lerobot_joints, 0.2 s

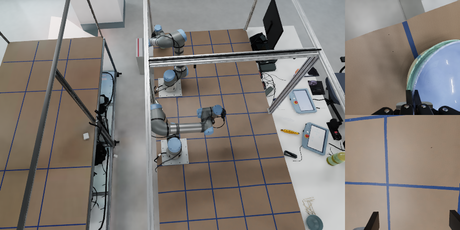R joints 95 -108 119 -103 -75 5, 344 -139 243, -1 26 -97, 0 -97 -26, 88. L joints 25 -101 -119 -41 81 -46, -61 911 94, 7 19 -98, 33 92 20, 4. Camera -41 -992 2051, 2 45 -89, 100 -7 -1
{"right_j1.pos": 95.1, "right_j2.pos": -108.1, "right_j3.pos": 119.2, "right_j4.pos": -103.2, "right_j5.pos": -75.1, "right_j6.pos": 5.0, "right_grip.pos": 100, "left_j1.pos": 24.8, "left_j2.pos": -100.8, "left_j3.pos": -119.4, "left_j4.pos": -41.3, "left_j5.pos": 81.1, "left_j6.pos": -45.9, "left_grip.pos": 4}

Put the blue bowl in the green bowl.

{"right_j1.pos": 95.1, "right_j2.pos": -108.1, "right_j3.pos": 119.2, "right_j4.pos": -103.2, "right_j5.pos": -75.1, "right_j6.pos": 5.0, "right_grip.pos": 100, "left_j1.pos": 24.8, "left_j2.pos": -100.3, "left_j3.pos": -119.2, "left_j4.pos": -42.0, "left_j5.pos": 81.1, "left_j6.pos": -45.9, "left_grip.pos": 49}
